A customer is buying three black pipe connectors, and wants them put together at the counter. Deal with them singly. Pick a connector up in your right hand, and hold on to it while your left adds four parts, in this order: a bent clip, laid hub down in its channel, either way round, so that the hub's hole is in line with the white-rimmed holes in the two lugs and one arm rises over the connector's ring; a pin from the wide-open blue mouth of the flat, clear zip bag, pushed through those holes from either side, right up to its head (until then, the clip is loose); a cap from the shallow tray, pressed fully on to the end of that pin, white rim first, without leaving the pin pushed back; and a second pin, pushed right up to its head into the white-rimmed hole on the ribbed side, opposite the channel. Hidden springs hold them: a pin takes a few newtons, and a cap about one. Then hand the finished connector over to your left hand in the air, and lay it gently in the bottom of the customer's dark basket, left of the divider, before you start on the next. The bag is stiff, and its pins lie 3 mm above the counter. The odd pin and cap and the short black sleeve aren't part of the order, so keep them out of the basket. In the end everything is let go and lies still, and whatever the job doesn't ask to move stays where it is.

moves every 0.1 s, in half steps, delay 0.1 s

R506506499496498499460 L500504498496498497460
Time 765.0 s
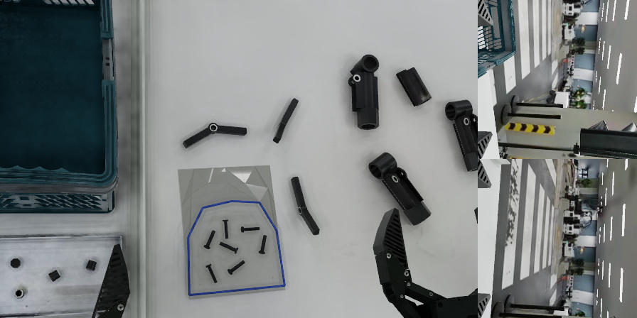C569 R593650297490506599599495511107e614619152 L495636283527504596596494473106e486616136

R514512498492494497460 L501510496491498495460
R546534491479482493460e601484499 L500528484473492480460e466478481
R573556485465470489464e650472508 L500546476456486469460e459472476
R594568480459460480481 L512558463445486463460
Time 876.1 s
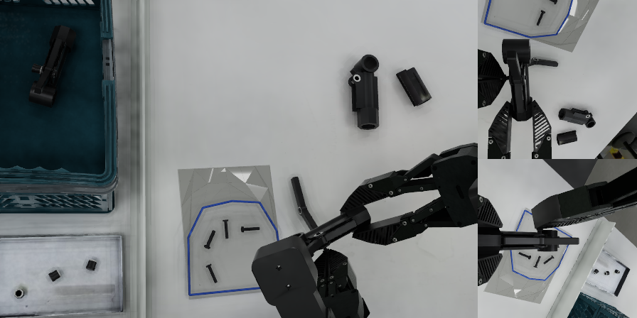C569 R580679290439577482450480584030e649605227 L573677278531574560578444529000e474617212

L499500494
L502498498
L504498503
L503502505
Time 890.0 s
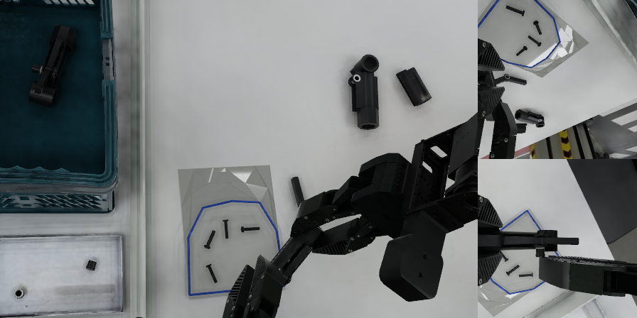C569 R566682285466593485414476546030e641605233 L551679275532555577545420539019e462621186

L492490499506510517500
L508494499515524535538
L513498496521534550538
L512502498524538558529
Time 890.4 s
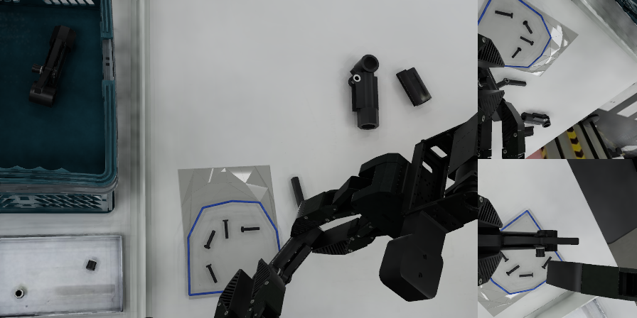C569 R566682285466593485414476546030e641605233 L550678273531556577564428527035e458618188

L514500498523540560512
L514498498523540562500e494486538
L514496500525542562500e496486538
L516496498525540560500
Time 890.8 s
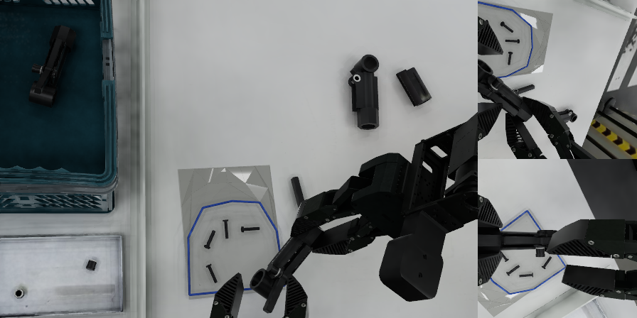C569 R566682285466593485414476546030e641605233 L553679271529556577592462493055e457616197

L516492500525540560500
L520492499524540556500
L520490503524538554500
L517498511516528539500
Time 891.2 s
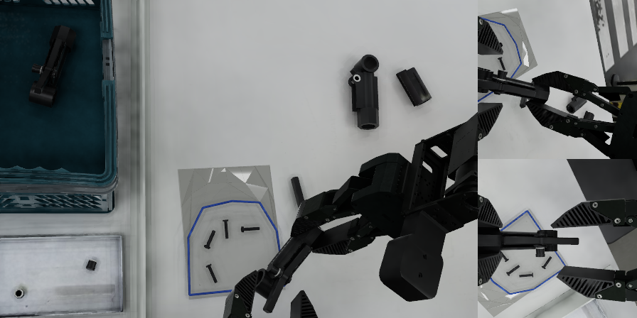C569 R566682285466593485414476546030e641605233 L556679270527555579593507463055e459613206

L517502519511518524500
L510510530506508511500e518504513
L511514532e518508503
L502512527
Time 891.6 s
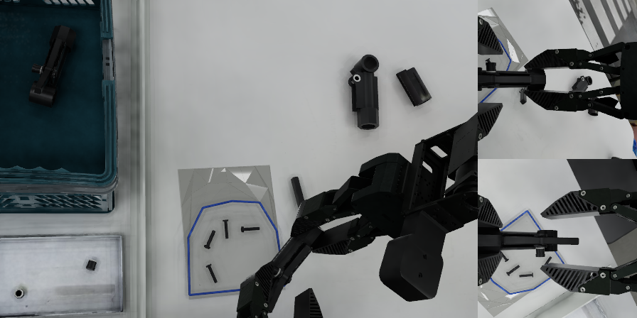C569 R566682285466593485414476546030e641605233 L560681273528554579585524454055e462612212

L502506516
L501500508500498500470
L501496504500500500470
L499496504500500500476
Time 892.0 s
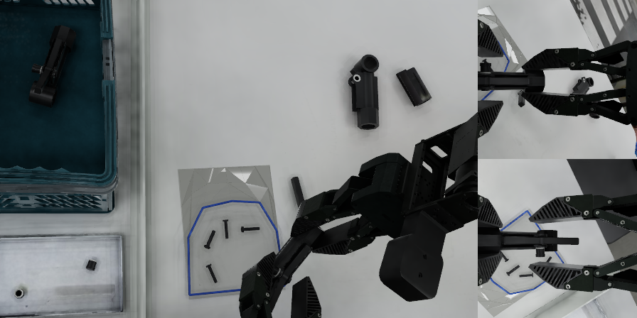C569 R566682285466593485414476546030e641605233 L560682275527555579586524454043e464613212

L499498504500500500490
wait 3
L502496502500500498506
hold
L500498502502500500515
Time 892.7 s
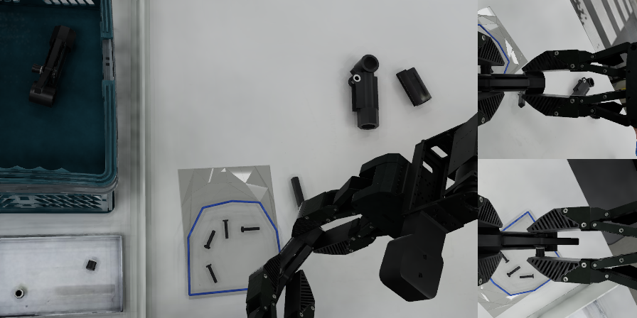C569 R566682285466593485414476546030e641605233 L560682276527555579586524454030e464613212

L500498500502500500515
L499492492500500500512
L494488485500500500505
L488478472
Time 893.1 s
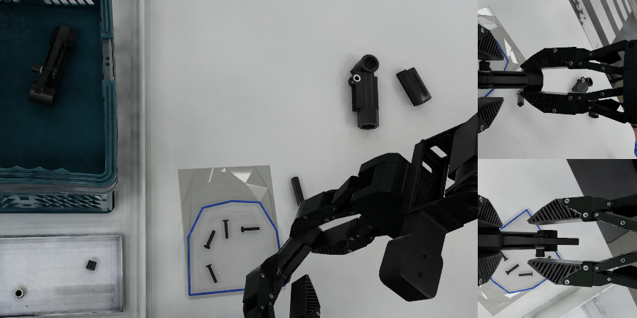C569 R566682285465593485415475546030e641605233 L560681275528554579586524454043e463613212

L482472461
R504500501494504499490 L482458473498498498500
R506498499490510500490 L481448493499498496500
R516494504474530500490 L471406518500496490471
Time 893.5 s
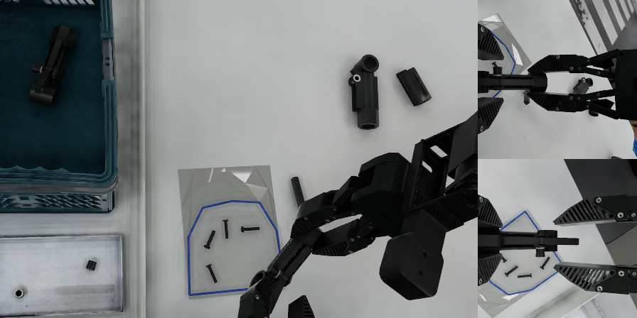C569 R566681285465592483415477548030e641605233 L557675269527555579586523454044e458610210

R524494504460544498490 L459374528496494487471
R527494506450554497490 L456390536498492486477e443458489
R527492506448558498490 L456426538498492486491e453466479
R529490508446560498490 L456524524494492487500
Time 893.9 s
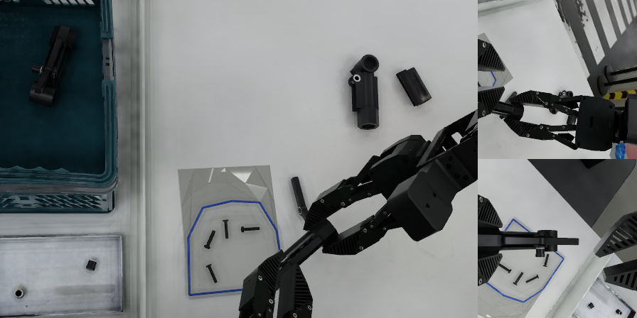C569 R570679285458585469435496576030e639606234 L550657273529556578589513457017e449603209

R529492506446560498490 L460586526498494488500
R523492506442564497490 L458644512493494493500
R521492507438566497490e496490514 L458654510493494495500
R509498505438568497490e494490515 L467640507493494495500
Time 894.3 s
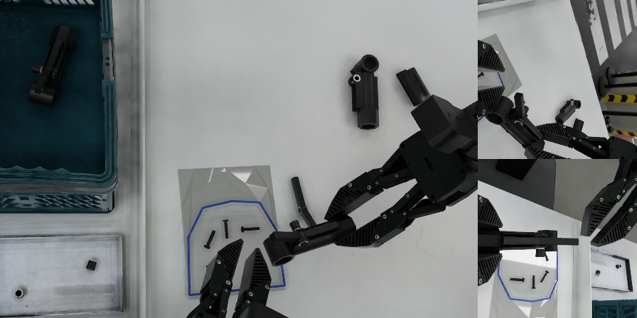C569 R575677286442570458475533591030e636606235 L543673278532555577591504459016e447605203

R505504507440566495490 L467624507494494497500e531542466
R494506501442564497490 L480584511e530536474
R488506502444562498490 L488558512
R486510500446560498490 L500526516
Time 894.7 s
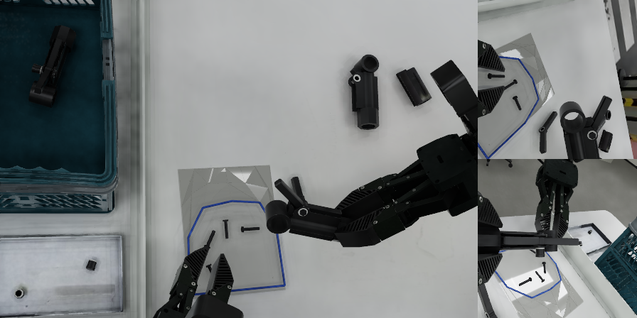C569 R575677287425554463515570570030e634605237 L539695280532557576592500461016e452612198

R486510500446558498490 L498516512
R488508498450554499490 L497508506
R488508500454552499490 L497502504
R492506499467534501490
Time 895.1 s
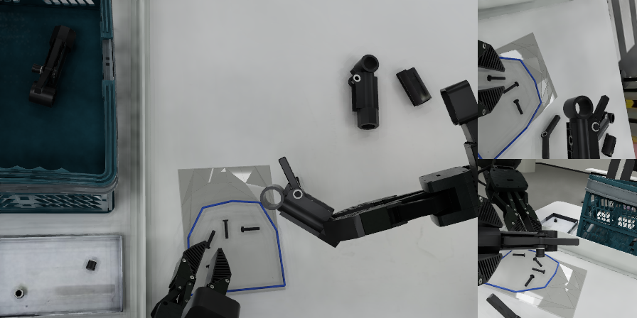C569 R572679287413545478538588529030e630607237 L539698282531557576592501462016e455613199

R496502499484518502490e502500500
R498498502494508501490e506496501
R504500501
hold
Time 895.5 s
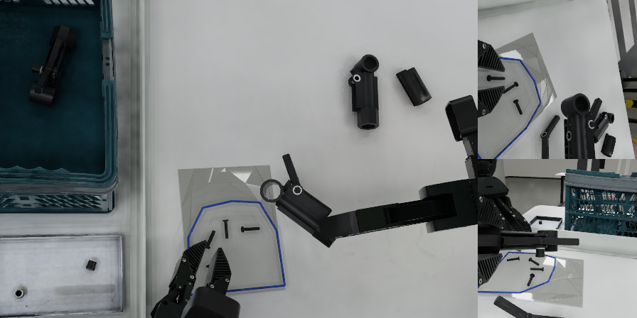C569 R571680287411542484540591514030e630608236 L539698282531557576592501462016e455613199

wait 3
L501506504
L503512509
L506520513500502498500
L508524517
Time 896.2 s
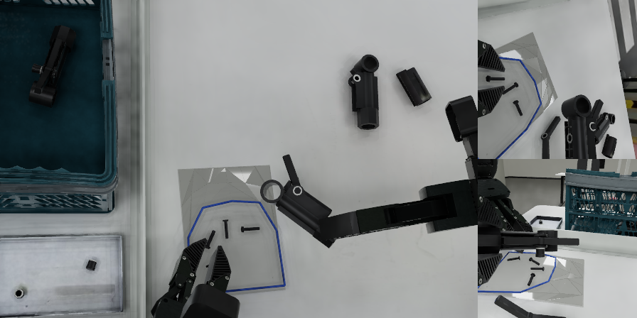C569 R571680287411542484540591514030e630608236 L540699283532556576592500461016e456614199

L504522515
L504516511
L503510509
L501508506
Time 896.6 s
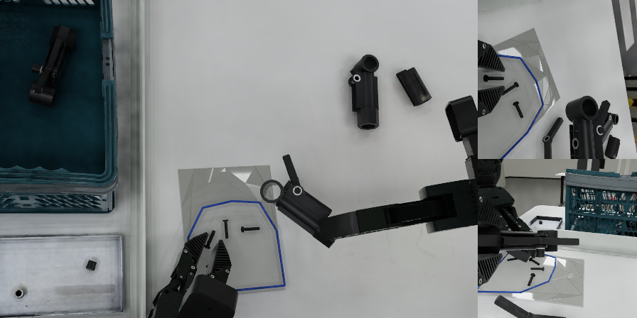C569 R571680287411542484540591514030e630608236 L541703285532556576592500461016e459616200

L502506502
L500504500
L498504498498500502485
L498504498498500502485
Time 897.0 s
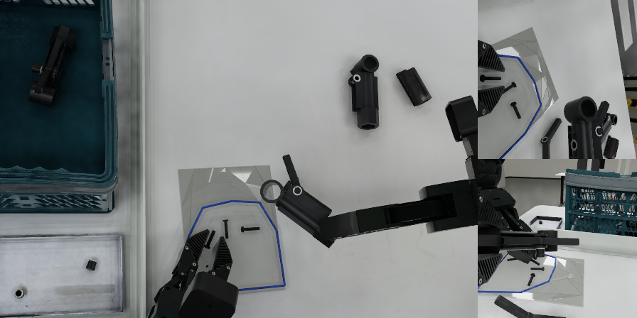C569 R571680287411542484540591514030e630608236 L541703286532556577592500461013e460616200

L498504498500500500490
L498504498500500500494
L499504496498500502494
L501504496498502502494
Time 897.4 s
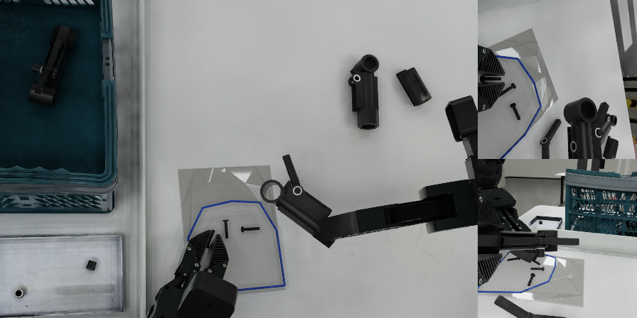C569 R571680287411542484540591514030e630608236 L541703287532555577592500461007e460616200

L501504496
L499504496
L499504496
L499504496
L498504498
L498504498
L498504498
L498504498
L498504498
L498504498
L497498495
L497494495
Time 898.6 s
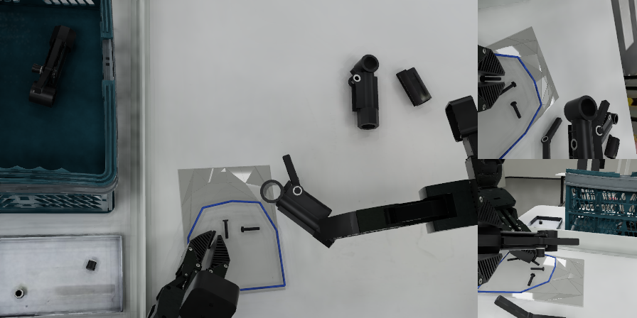C569 R571680287411542484540591514030e630608236 L541703286533556576592500461007e459616201

L497476493
L497458491
L515450496508504487494
L533452497513508478494
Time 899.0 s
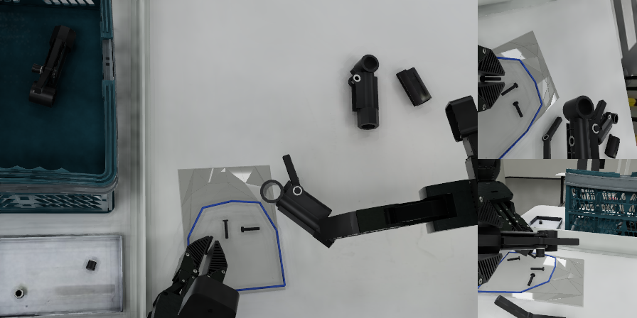C569 R571680287411542484540591514030e630608236 L540699284534556576592499460007e457615200

L554468494522514463494
L576474495530522450494
L568490494527520455494
L553492500522514463494
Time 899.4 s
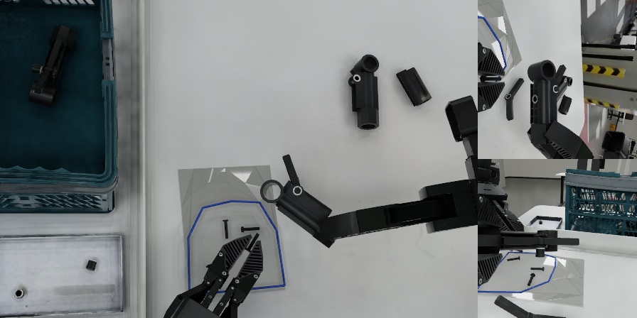C569 R571680287411542484540591514030e630608236 L554691283557529577582482446007e462619196

L533492511513506478494
L516496517505500493494
L507490519
L508488517
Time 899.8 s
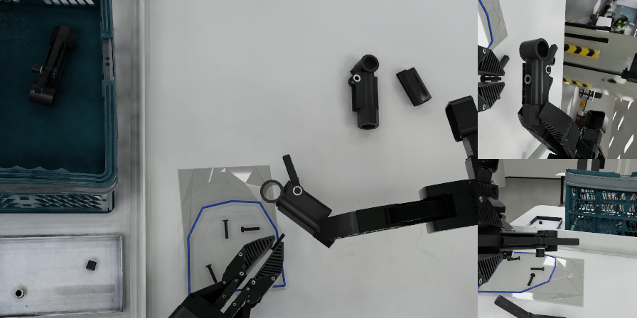C569 R571680287411542484540591514030e630608236 L560690284564516576577475441007e474624195

L504490511
L503492507
L501492504
L501492506
L501492506
L501492506
L501494504
L501494504e503504492
L501492504
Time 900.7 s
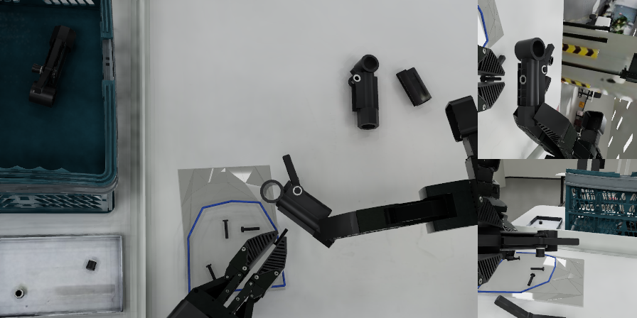C569 R571680287411542484540591514030e630608236 L561689286564515576576475440007e475624196

L499494504
L502492502
L502494502
L502494502
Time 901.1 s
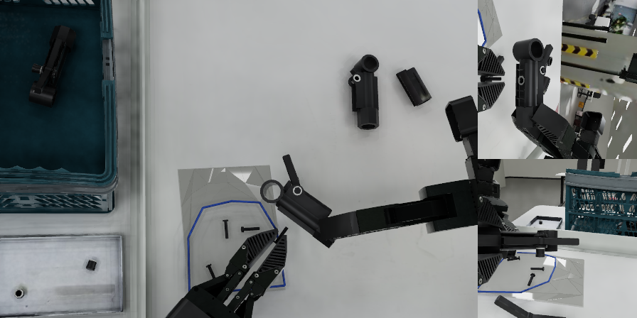C569 R571680287411542484540591514030e630608236 L561689286564515576577475441007e475624195

L502496502
L502496502
L502494502
L502494502
L502494502
L502494502
L502494502
L502494502
L502494500
L502496500
hold
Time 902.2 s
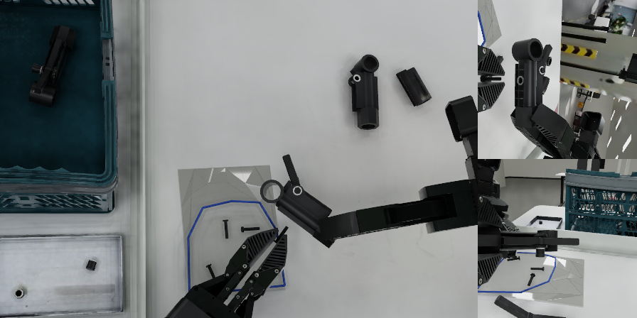C569 R571680287411542484540591514030e630608236 L561689286564515576577475441007e475624195

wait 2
L500494500
L498490500502500498494
L492480499504502499494
L488474500504502499494
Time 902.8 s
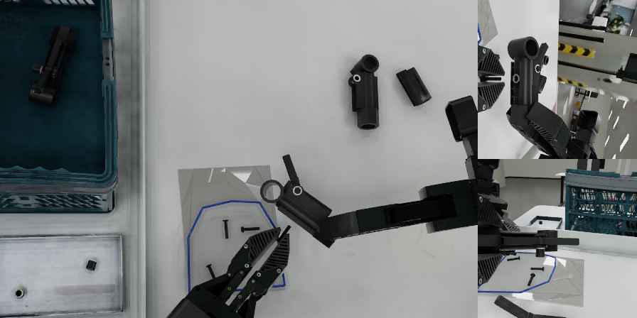C569 R571680287411542484540591514030e630608236 L561687286564513576576475440007e475624195

L491478503
L499482504
L501490504
L501496504
